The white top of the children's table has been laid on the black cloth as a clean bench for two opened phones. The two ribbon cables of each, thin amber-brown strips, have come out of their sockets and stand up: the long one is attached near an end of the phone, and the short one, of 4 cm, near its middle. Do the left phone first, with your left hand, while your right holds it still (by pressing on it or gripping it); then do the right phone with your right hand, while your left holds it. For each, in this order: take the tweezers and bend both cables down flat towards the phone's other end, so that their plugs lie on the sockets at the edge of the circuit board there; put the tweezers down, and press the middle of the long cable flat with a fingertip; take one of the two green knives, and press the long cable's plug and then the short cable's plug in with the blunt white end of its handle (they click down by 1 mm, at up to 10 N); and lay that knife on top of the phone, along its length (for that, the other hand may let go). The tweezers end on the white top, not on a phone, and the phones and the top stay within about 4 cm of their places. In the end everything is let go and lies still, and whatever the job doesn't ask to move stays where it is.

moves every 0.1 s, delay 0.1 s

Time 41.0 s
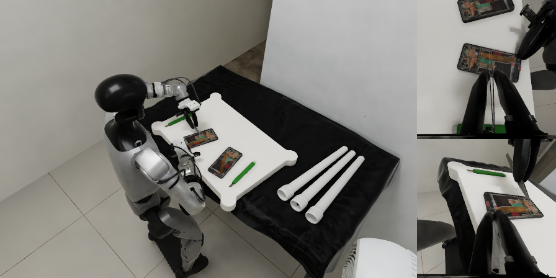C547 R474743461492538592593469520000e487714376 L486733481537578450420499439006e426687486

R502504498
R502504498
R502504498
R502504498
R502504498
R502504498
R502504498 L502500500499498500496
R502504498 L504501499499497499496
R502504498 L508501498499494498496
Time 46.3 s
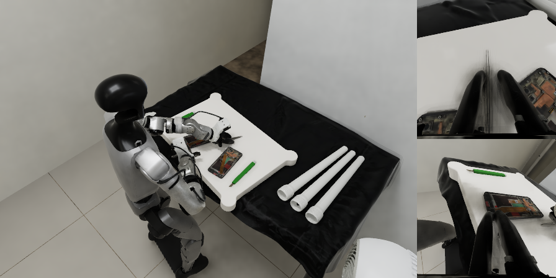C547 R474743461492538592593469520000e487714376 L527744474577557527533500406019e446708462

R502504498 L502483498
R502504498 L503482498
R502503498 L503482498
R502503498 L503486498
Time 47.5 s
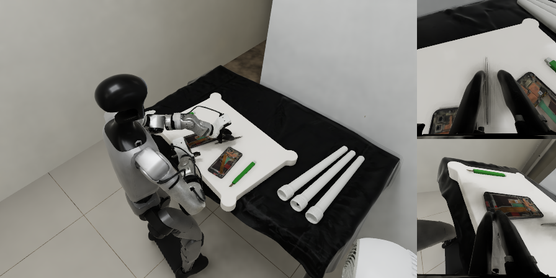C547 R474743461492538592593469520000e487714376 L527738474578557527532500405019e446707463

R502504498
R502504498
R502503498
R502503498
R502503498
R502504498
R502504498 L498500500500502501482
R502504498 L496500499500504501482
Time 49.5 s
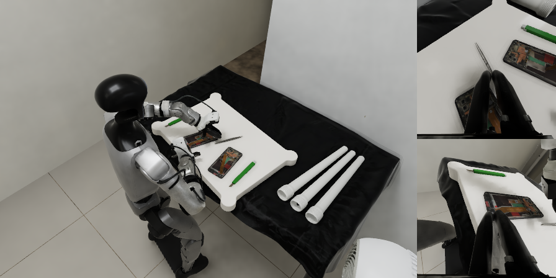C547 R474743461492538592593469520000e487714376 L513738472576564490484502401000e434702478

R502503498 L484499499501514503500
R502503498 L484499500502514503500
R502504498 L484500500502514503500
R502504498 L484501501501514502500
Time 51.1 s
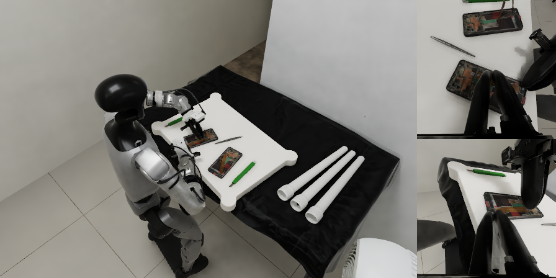C547 R474743461492538592593469520000e487714376 L493738469549572451429500430000e426693485

R502504498 L492502506501504502500
R502504498 L493503506501503501500
R502504498 L493504506501503501500
R502504498 L493504506501503501500
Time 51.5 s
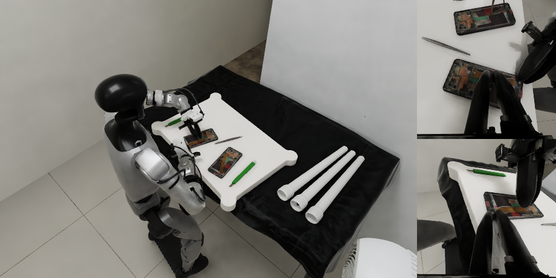C547 R474743461492538592593469520000e487714376 L491739469544573447424499436000e426692485

R502504498 L493505505501502502500
R502504498 L495505505
R502503498 L496506505501500501500
R502503498 L497506505
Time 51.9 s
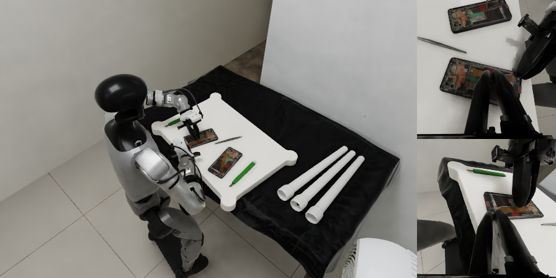C547 R474743461492538592593469520000e487714376 L489740469541574446421499439000e426692485

R502504498 L497507504
R502504498 L498507503
R502504498 L498507503500500501500
R502503498 L498505503
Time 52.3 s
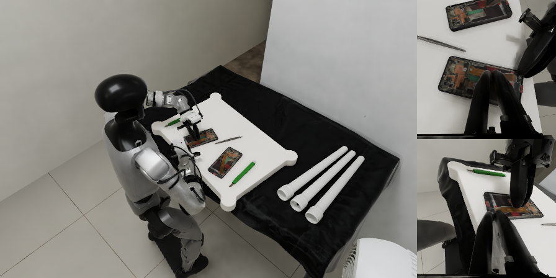C547 R474743461492538592593469520000e487714376 L489741469541574446420500440000e426693484

R502504498 L497505504
R502504498 L498505504
R502504498 L498506504
R502503498 L498507503
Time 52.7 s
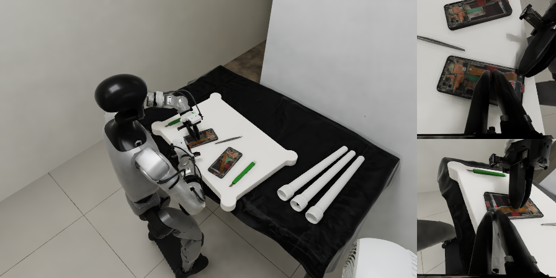C547 R474743461492538592593469520000e487714376 L489742469540574446420500440000e426693484

R502504498 L498507503
R502504498 L498507503
R502504498 L498505503
R502503498 L498505503
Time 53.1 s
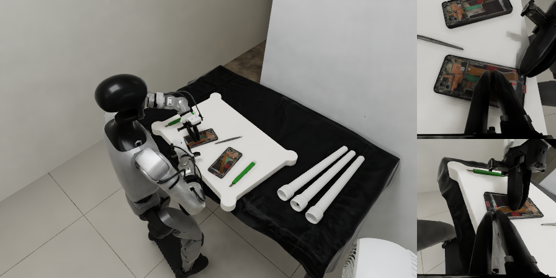C547 R474743461492538592593469520000e487714376 L489743469540574446420500441000e427694484

R502504498 L498505503
R502504498 L498505503
R502504498 L497505503
R502503498 L497505503
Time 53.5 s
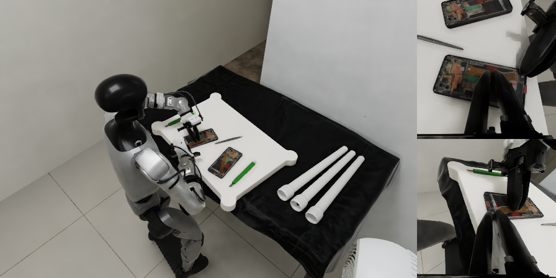C547 R474743461492538592593469520000e487714376 L489744469540574446419500441000e427694484

R502504498 L497505503
R502504498 L497505503500498502500
R502504498 L497504503500498502500
R502503498 L498504502
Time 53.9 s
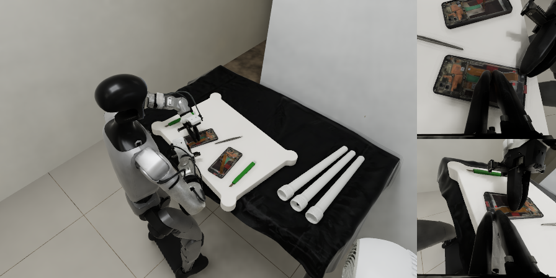C547 R474743461492538592593469520000e487714376 L489744469540573445419500441000e427694484

R502503498 L498504502
R501503498 L498503502
R502503498 L498503501
R502503498 L498503500
R502503498 L498503501
R502503498 L498503501
R502503498 L498503501
R502503498 L498503501
R502503498 L498503501
R502503498 L498503501
R502503498 L498503500
R502503498 L498500501
R502503498 L497498503
R502503498 L497493504500498502538
R502503498 L497488505500498501538
R502503498 L498484503500499501528
R502503498 L501479500499501499509
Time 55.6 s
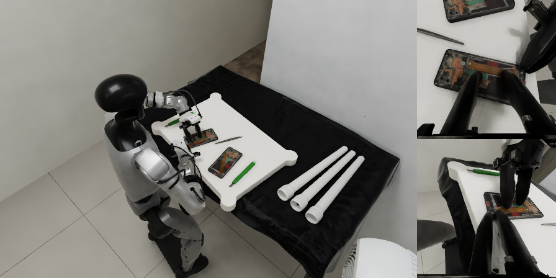C547 R474743461492538592593469520000e487714376 L487743471539576448421498439034e426693484

R502503498 L504477499
R502503498 L504477500499501497500
R502503498 L504481499499500497500
R502503498 L504485500
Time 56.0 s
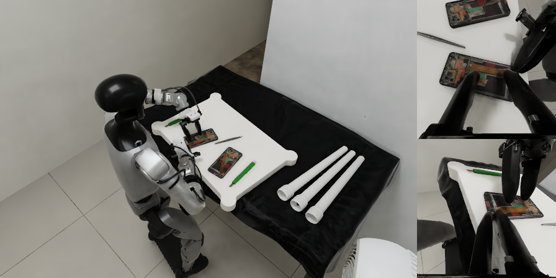C547 R474743461492538592593469520000e487714376 L487739471538576447421497439039e425691485

R501503498 L505489500
R502503498 L505490501
R502503498 L505490501
R502503498 L505491501
R502503498 L505491501
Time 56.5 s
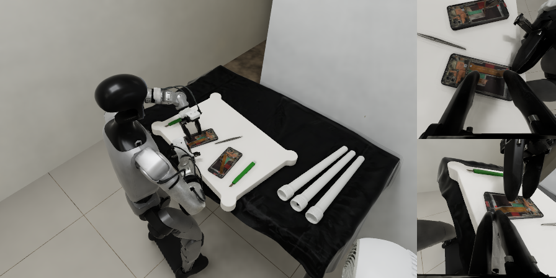C547 R474743461492538592593469520000e487714376 L487737471539575447421497439039e424690486

R502503498 L503493500
R502503498 L502496500
R502503498 L501497499
R502503498
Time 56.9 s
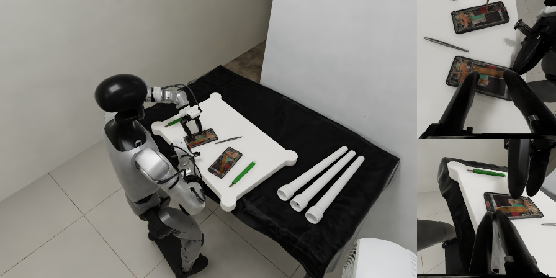C547 R474743461492538592593469520000e487714376 L488736471540575447421499439039e424690486

R502503498
R502504498
R502504498
R502503498
R501503499
R501503498 L502500500500499499500e500501500
R502503498 L507499500499496497500e500504499
R501502498 L514498499497492494500e499508498
